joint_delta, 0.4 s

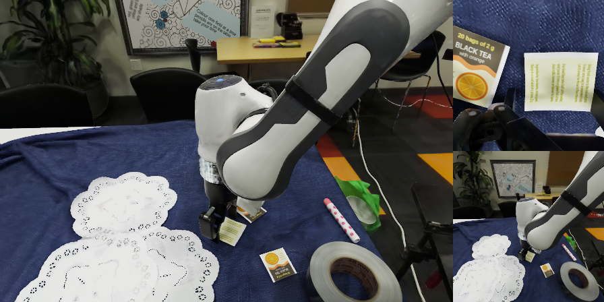R joints 4 44 -4 -105 6 149 6, 636 -3 5, 0 0 -100, 20 98 0, 75. Camera 502 354 479, 27 -78 -56, -95 -32 -2

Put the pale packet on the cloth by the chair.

R504474496489496482506461
